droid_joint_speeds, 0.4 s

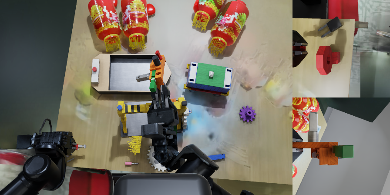R joints 8 -20 50 -128 11 32 -42, 401 -22 302, 100 8 0, 7 -92 37, 10. L joints 22 54 -21 -126 140 -39 71, 240 294 73, 0 -9 -100, 100 -1 0, 9. Camera 155 20 1162, 24 0 -97, 0 -100 0

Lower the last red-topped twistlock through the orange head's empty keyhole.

[-0.11, 0.12, 0.13, 0.09, 0.16, 0.29, -0.20, 1.00, 0.00, 0.00, 0.00, 0.00, 0.00, 0.00, 0.00, 1.00]
